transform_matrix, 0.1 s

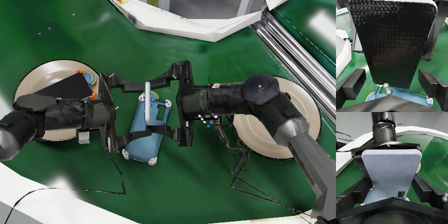R 317 61 206, 0 87 -49, 96 14 26, 75. L 318 88 171, 39 -81 -44, -92 -30 -25, 83. Camera 11 8 871, 41 3 -91, 14 -99 3
right matrix: -0.294 0.956 0.003 0.317 0.472 0.142 0.870 0.061 0.831 0.257 -0.493 0.206; gripper: 0.075
left matrix: -0.074 -0.919 0.387 0.318 -0.498 -0.302 -0.813 0.088 0.864 -0.253 -0.436 0.171; gripper: 0.083

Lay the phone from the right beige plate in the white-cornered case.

right matrix: -0.293 0.956 0.003 0.317 0.472 0.142 0.870 0.061 0.831 0.257 -0.493 0.206; gripper: 0.063
left matrix: -0.132 -0.947 0.291 0.325 -0.523 -0.183 -0.832 0.084 0.842 -0.262 -0.472 0.173; gripper: 0.084
